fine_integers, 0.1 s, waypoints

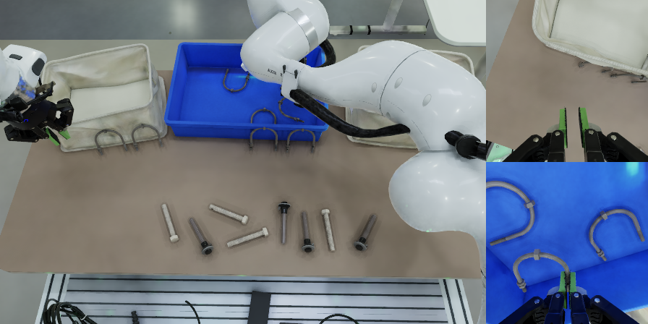R 650 -119 62, -2 -28 -96, 93 -35 8, 5. L 438 412 188, 20 1 -98, 48 -87 9, 17. Camera -1 0 853, 49 3 -87, 2 -100 -2
64971,-11879,6215,24008,16464,-2577,479,43808,41172,18844,29795,7826,3111,1737

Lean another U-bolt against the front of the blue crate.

64425,-11543,7976,24308,15610,-1701,0,43788,41148,18853,29843,7728,3170,1736
